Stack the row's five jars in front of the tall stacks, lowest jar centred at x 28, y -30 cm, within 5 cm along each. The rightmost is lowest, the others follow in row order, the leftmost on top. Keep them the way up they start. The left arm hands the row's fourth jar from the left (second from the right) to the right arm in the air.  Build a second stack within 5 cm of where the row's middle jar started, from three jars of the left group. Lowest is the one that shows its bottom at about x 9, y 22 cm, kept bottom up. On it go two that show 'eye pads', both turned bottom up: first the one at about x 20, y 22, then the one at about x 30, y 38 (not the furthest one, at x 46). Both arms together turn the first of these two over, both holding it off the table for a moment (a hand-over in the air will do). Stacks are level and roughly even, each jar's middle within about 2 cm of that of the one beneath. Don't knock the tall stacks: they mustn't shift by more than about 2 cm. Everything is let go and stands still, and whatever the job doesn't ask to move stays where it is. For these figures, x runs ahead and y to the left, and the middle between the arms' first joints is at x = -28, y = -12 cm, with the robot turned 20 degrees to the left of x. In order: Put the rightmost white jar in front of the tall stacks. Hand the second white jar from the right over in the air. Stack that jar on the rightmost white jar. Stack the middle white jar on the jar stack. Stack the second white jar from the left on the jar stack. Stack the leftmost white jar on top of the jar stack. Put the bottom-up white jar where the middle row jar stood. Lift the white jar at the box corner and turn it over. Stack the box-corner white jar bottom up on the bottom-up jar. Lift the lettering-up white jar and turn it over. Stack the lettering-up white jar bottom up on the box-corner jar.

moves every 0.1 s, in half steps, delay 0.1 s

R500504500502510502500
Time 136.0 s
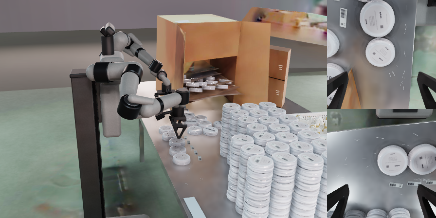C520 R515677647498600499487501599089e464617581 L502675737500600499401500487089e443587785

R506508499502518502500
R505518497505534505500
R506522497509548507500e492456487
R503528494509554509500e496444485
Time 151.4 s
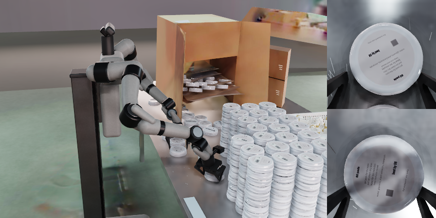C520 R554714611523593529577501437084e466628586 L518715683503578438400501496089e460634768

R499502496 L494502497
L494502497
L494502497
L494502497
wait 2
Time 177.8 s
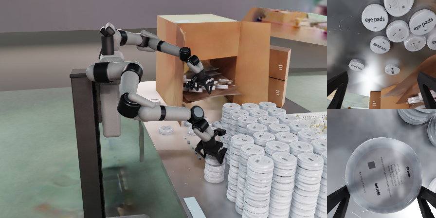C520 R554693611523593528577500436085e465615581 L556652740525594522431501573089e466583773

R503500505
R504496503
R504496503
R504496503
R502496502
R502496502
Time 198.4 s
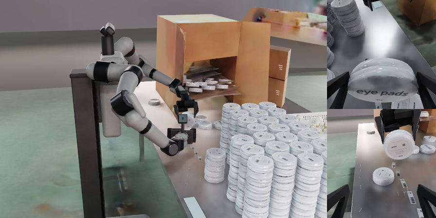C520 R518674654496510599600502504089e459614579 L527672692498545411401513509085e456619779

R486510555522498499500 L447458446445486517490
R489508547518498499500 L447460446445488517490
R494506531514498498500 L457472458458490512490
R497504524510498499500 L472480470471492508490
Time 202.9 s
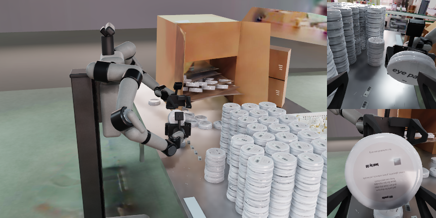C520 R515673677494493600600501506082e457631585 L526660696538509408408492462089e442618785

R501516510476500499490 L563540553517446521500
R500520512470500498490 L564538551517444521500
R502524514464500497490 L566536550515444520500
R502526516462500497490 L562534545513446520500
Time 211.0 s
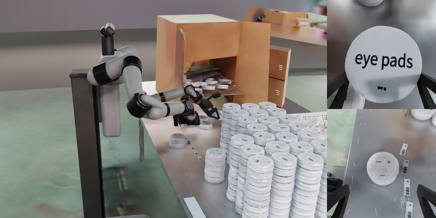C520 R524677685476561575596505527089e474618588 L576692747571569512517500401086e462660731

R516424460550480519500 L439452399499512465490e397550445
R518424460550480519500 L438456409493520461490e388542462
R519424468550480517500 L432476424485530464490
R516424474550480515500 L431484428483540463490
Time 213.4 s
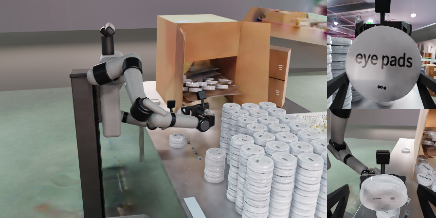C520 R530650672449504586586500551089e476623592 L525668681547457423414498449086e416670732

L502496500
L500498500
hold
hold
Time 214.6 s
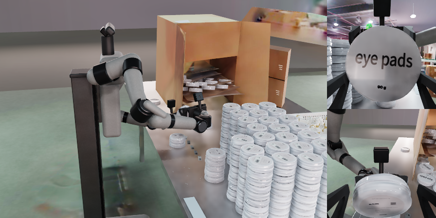C520 R527654679450504586586500550089e476625593 L525667681547457423414499449086e416670732

R495518505e507500507
R497506504
R499496504
R499498504
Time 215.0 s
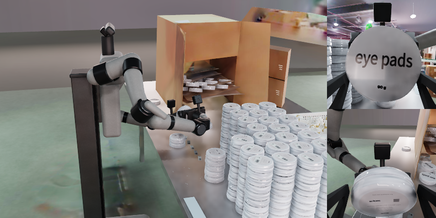C520 R526658679450503586586501550089e477626594 L525667681547457423414499449086e416670732

R497498504
R499498504
hold
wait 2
R498500500500498500460
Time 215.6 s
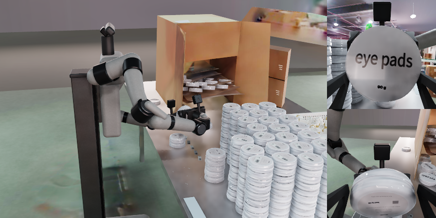C520 R526658680449503586586501551089e477626594 L525667681547457423414499449086e416670732

R500500500500498500460
R500500500500500500460
R500500500500500500460
R500500500500500500460
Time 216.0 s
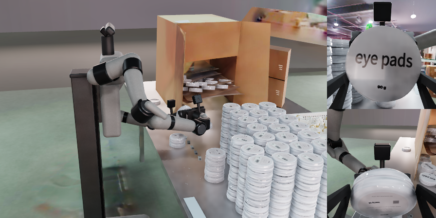C520 R526658680449503586586501551085e477626594 L525667681547457423414499449086e416670732

hold
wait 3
L500502502500500500514
L497502504500500500506
L492516515500500500505
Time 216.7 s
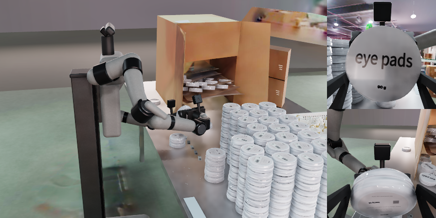C520 R526658680449503586586501551085e477626594 L525667682547457423414499449086e416670732

L486528526
L480540542504502503500
L479544552507502505500
R498506502497496494490 L487510567517504510500
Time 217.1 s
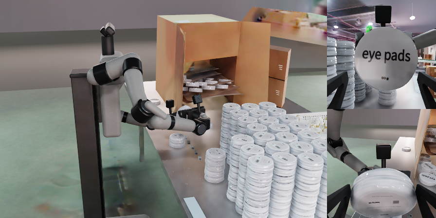C520 R526658680449503586586501551085e477626595 L523669688546456423414500449089e415669735

R495510505492492487490e513486506 L495478578526508516500
R492516513486486472490e521480509 L505444592532510517500
R491520519481482461490 L511436596536510519500
R490526525480478457490 L510438590536512519500e507430622
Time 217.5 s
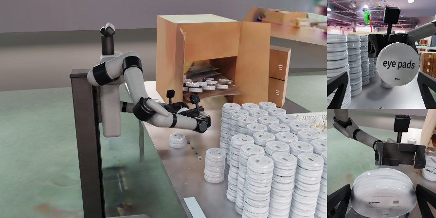C520 R524662681445518581582494557085e479624595 L523662705545474415412500453089e412663751

R486530526478476455490 L510442584534512517500e517424611
R484526530478476453490 L509462564528508514500
R486522528478476453490 L504476543521506511500
R488526525478476453490e519468511 L498496518509504509500
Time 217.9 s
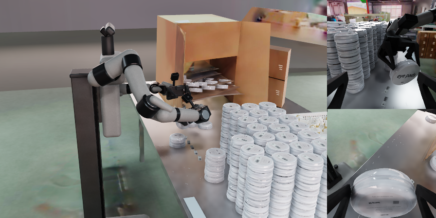C520 R522669684443550566567481572085e483621598 L526650721542496409409502458089e414652770

R486526526478476455490e519470511 L497506508503502505500
R488524525478476453490 L496508499
R490522527478476453490 L496508499
R488526525476476454490 L496508499
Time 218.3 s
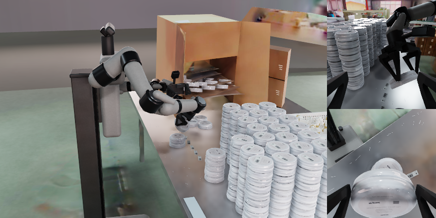C520 R519676688455577546545476586085e486617599 L526649722541499409409501459089e415650772

R486528526478476455490 L498508500
R488526529478476455490 L498506502e501488510
R488526529478476455490 L498506502e500488512
R488524529478476455490
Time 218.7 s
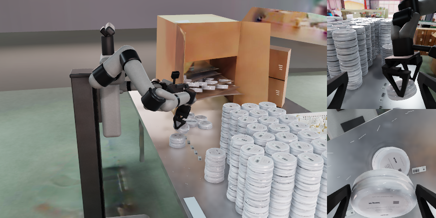C520 R517683692478595524522481596085e488616602 L525649722540499408408500460089e415649772

R488524527478476455490
R488526525478478457490
R486526524478478458490
R486532526484482470490
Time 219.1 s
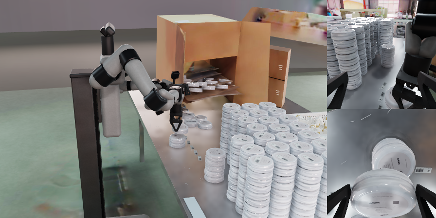C520 R515689696507600506502494600085e489618607 L525649722539499408408500461089e415648773

R488538529491488479490
R491542523495494489490
R490544513 Le503488510
R486536510 Le503488510
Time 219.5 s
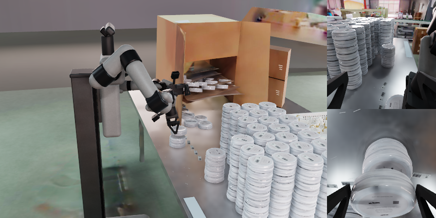C520 R514696701520598500494501600085e491623613 L525649722540499408408500460089e415648773

R490526511
R493514509
R495506505
R495502503
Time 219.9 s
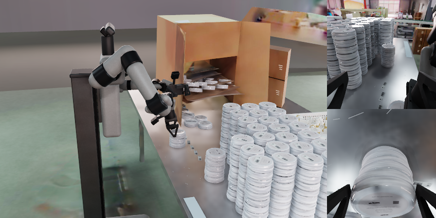C520 R512700702520598500494502600085e490626614 L525650722540499408408500460089e415647774

R495502503
R496502501
R496502501
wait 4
R498500500500500500514
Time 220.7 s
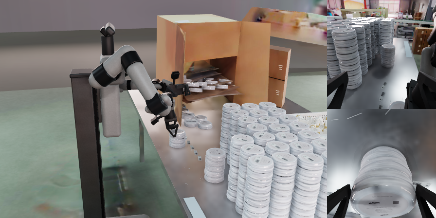C520 R512701702520598500494501600085e490626615 L525650722540499408408500460089e415647774

R496498499500500500506
R488486498500500500505
R484474496
R477450493
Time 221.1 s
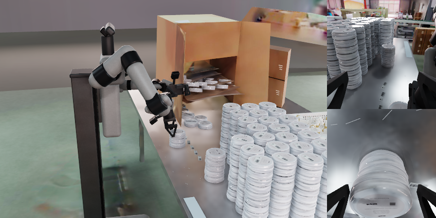C520 R510699704520598502493500600089e490625614 L525650722540499408408500460089e415647774

R474438480
R481426465e505432466
R489422452e502414458
R505438452496504497500
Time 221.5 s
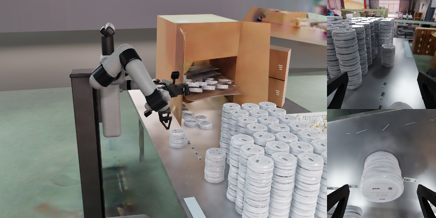C520 R503687701519598502492500600089e490619610 L525650722540499408408500460089e415647774

R507454465
R505478478
R510490487e503472496
R511494493e504478501
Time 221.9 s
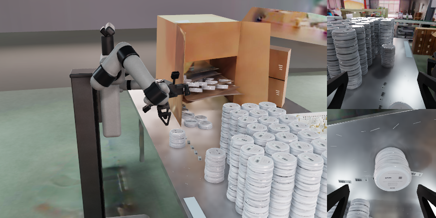C520 R502680696519598501493500600089e489610605 L525650722540499408408500460089e415647774

R509494495
R507498495
R505498495
R505498497
R503498496
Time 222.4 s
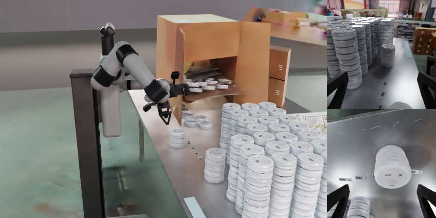C520 R503679696520598501493500600089e490608605 L525650722540499408408500460089e415647774

R503500496
hold
hold
hold
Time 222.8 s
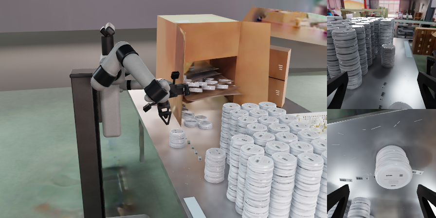C520 R503679695520598501493500600089e490608605 L525650722540499408408500460089e415647774

hold
hold
hold
hold
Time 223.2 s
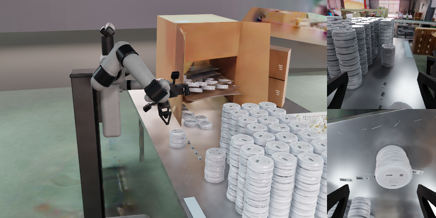C520 R503679695520598501493500600089e490608605 L525650722540499408408500460089e415647774

hold
hold
hold
hold
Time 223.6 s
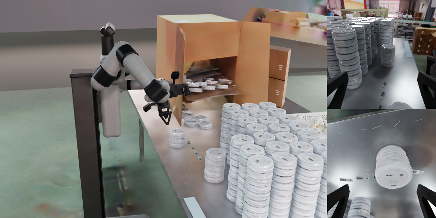C520 R503679695520598501493500600089e490608605 L525650722540499408408500460089e415647774

done
